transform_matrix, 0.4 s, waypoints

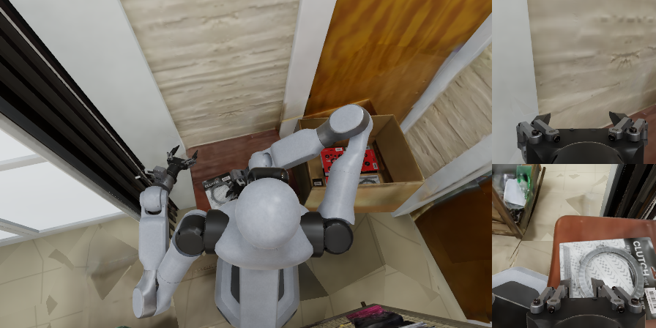R 218 145 30, -17 50 -85, 94 34 1, 32. L 415 324 155, 92 -27 -29, -27 -96 3, 90. Camera -176 34 1165, 45 2 -89, 2 -100 -2
right matrix: -0.293 0.941 -0.171 0.218 0.797 0.339 0.500 0.145 0.528 0.010 -0.849 0.030; gripper: 0.032
left matrix: 0.282 -0.273 0.920 0.415 -0.052 -0.962 -0.269 0.324 0.958 0.028 -0.286 0.155; gripper: 0.090

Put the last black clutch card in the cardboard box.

right matrix: -0.293 0.941 -0.172 0.215 0.795 0.340 0.503 0.155 0.531 0.010 -0.847 0.014; gripper: 0.034
